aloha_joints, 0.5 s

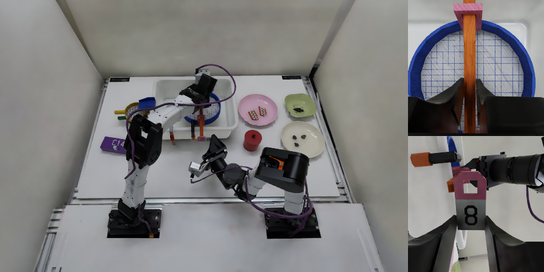R joints 67 108 25 88 36 -89, 269 0 158, 85 52 7, -3 -9 100, 36. L joints -34 122 103 -28 -26 -25, 486 43 138, 76 1 -65, 2 -100 1, 14. Camera -201 36 959, 52 0 -85, -1 -100 0
[-0.601, 2.129, 1.792, -0.483, -0.458, -0.436, 0.16, 1.165, 1.892, 0.443, 1.528, 0.622, -1.548, 0.41]

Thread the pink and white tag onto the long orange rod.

[-0.601, 2.129, 1.792, -0.483, -0.458, -0.436, 0.01, 1.162, 1.872, 0.438, 1.407, 0.606, -1.521, 0.00]
